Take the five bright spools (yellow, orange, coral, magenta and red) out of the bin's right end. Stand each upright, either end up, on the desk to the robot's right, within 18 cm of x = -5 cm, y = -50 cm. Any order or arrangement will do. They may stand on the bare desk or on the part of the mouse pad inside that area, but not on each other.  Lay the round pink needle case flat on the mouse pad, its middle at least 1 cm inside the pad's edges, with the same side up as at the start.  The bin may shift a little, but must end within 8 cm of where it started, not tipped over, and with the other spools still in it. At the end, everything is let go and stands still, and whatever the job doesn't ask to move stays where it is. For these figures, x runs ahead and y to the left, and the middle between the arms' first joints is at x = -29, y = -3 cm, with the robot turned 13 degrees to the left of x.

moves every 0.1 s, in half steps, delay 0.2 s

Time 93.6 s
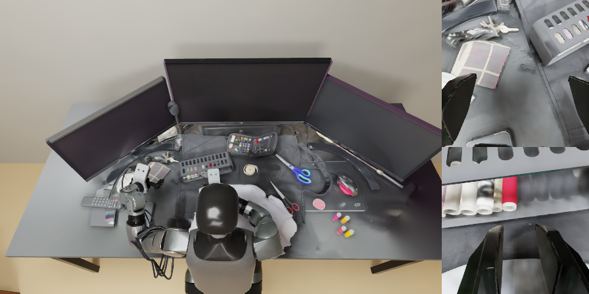C558 R485772377491558581599500511025e530740321 L424745362527563573595497468082e423737297

R503526552
R508530535
R512528522
R511524516
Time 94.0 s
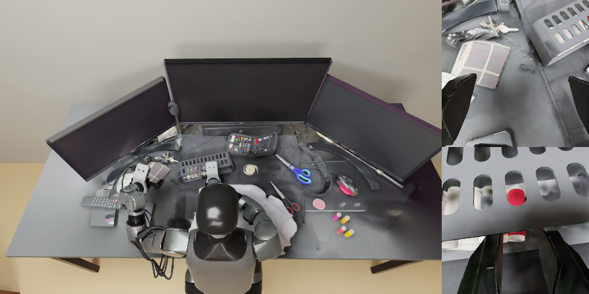C558 R483775386491558581599500511025e524736324 L424745362527563573595497468082e423737297

R510526512
R512530510
R513526504
R508520497
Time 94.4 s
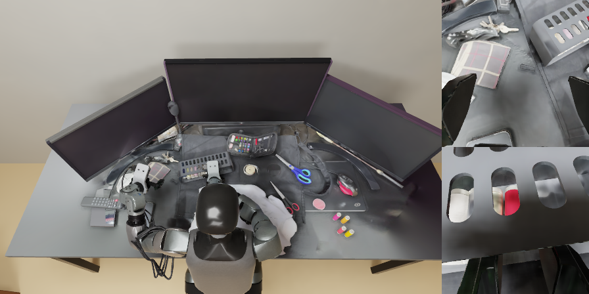C558 R484778390492557582600501509025e522735324 L424745362527563573595497468082e423737297

R503514493497498496476
R502508498497500496476
R504508497497500496485
R504508497497500496485
